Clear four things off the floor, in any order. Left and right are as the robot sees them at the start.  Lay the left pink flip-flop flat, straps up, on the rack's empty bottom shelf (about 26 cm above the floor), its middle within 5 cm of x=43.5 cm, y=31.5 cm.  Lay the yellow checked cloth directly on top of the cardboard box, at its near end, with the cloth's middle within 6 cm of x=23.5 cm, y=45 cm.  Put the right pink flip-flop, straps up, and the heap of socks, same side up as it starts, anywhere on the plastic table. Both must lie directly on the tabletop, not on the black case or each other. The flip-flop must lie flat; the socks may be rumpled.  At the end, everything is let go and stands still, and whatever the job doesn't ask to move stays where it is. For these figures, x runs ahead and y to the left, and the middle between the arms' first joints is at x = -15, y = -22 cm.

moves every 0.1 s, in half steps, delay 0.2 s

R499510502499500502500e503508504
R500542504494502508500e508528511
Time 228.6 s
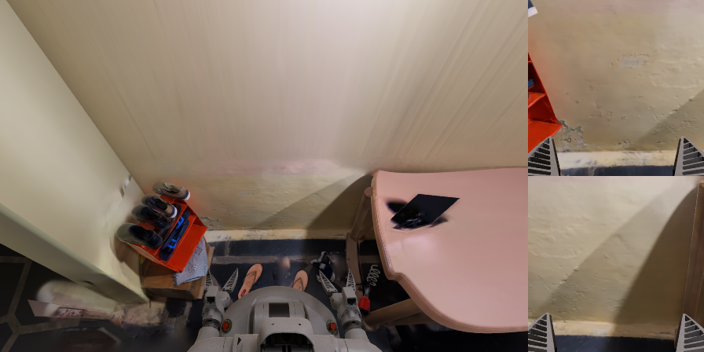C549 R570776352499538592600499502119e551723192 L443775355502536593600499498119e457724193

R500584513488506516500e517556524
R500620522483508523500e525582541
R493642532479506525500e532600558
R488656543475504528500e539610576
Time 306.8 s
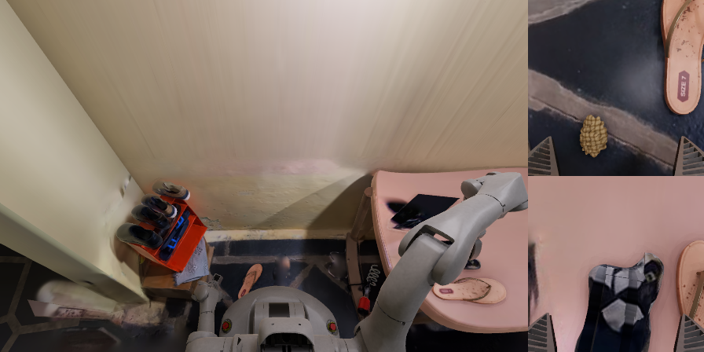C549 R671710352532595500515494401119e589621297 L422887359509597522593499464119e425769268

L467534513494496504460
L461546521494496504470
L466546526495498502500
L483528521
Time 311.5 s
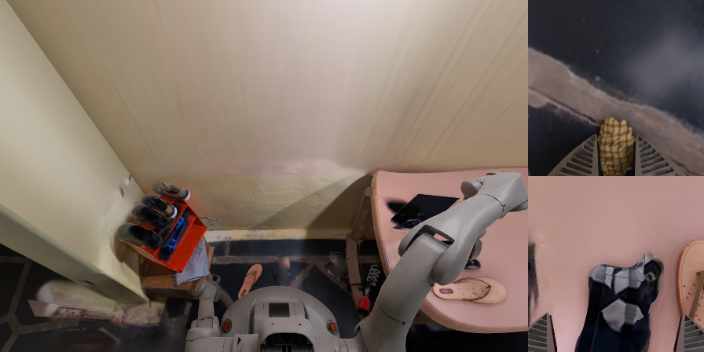C549 R671710352532595500515494401119e589621297 L414909362505599516594501466034e424765291

L500500500500500500495
L500500500500500500495
L500474500500500500507
L499448502
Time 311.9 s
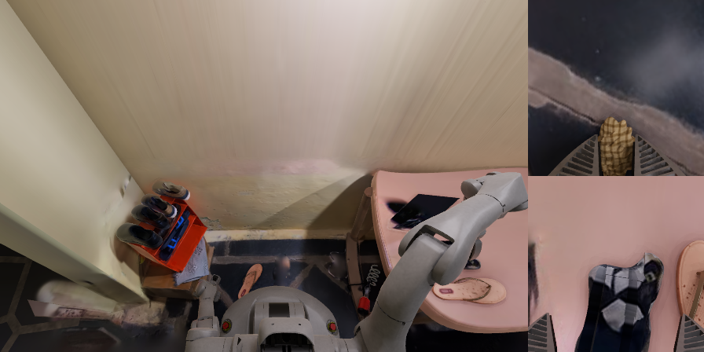C549 R671710352532595500515494401119e589621297 L414909362505599516594501466032e424765291

L492420498504498502500
L487402498507496503500
L480394486511494505500
L474394476511494505500
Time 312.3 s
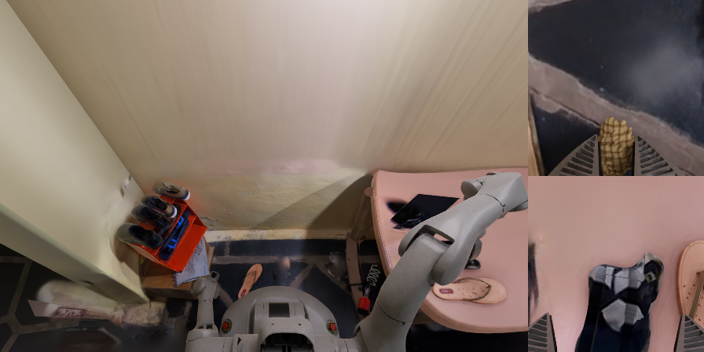C549 R671710352532595500515494401119e589621297 L414896364506598519595501468032e424767281

L479440474505496504500
L487482485
L495500493
L495500497
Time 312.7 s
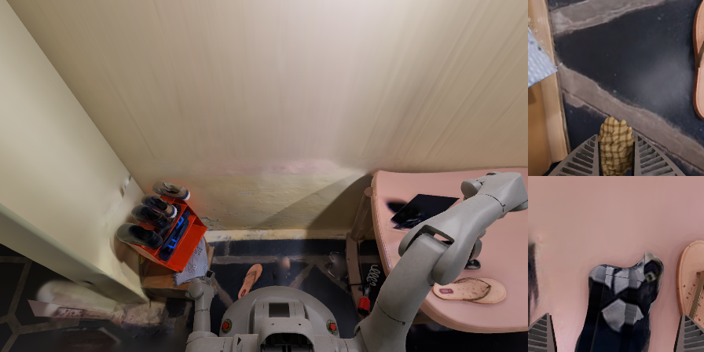C549 R671710352532595500515494401119e589621297 L411880362503597525596504471032e423768268

L495500497
L495500497
hold
hold
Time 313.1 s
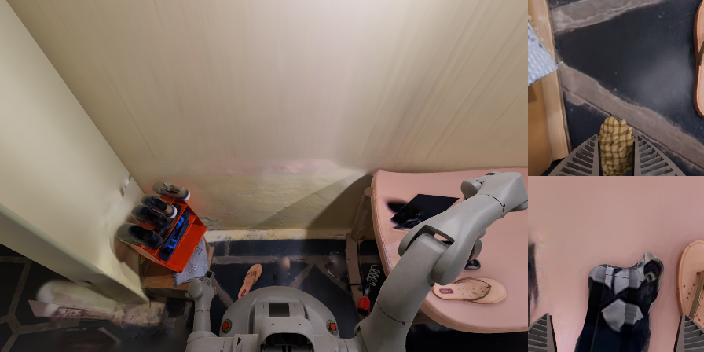C549 R671710352532595500515494401119e589621297 L411880362503597524596505471032e423768267

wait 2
L487456489506496501500
L473414478512492503500
L457398470515490505500
L454402467518490504500
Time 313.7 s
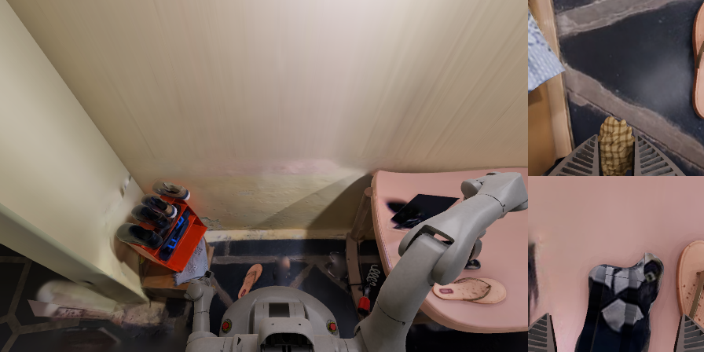C549 R671710352532595500515494401119e589621297 L409874361502596527596506473032e422768263

L441408474518488504500
L439416480517488501500
L428428492515486501500
L418438501513484502500
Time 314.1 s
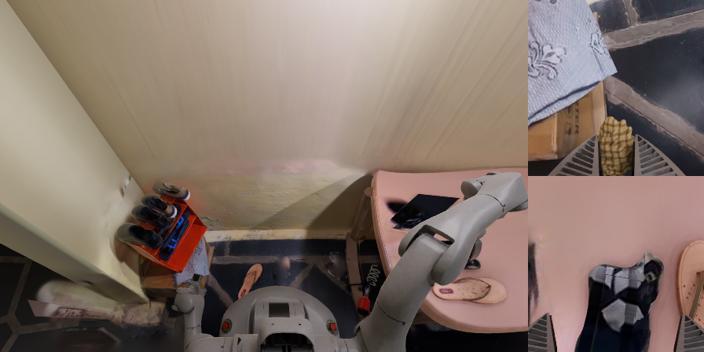C549 R671710352532595500515494401119e589621297 L399856357496593537597512480032e421766249

L424456510508486502500
L431468514506488501500
L433474515507488499500
L461484512505492498500
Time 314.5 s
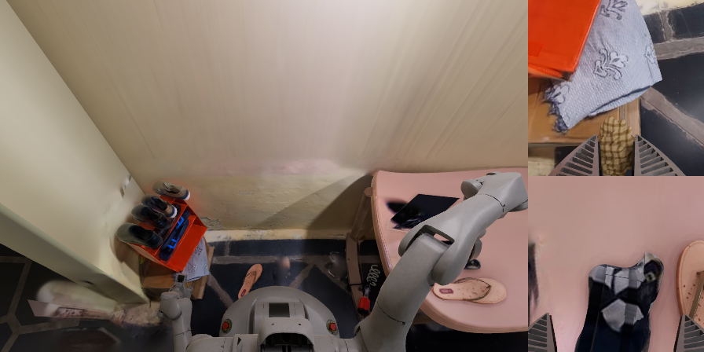C549 R671710352532595500515494401119e589621297 L381843356489589544599516493032e420764245

L461488517504494500500
L446488521504492500500
L430484522505490498500
L457488520504494497500
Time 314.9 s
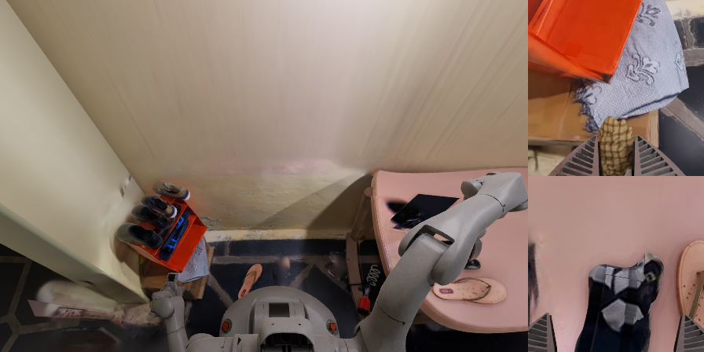C549 R671710352532595500515494401119e589621297 L372841357487588545599515499032e418763247

L457494524503496499500
L444498529503494499500
L429496533505492498500
L457494526505494498500
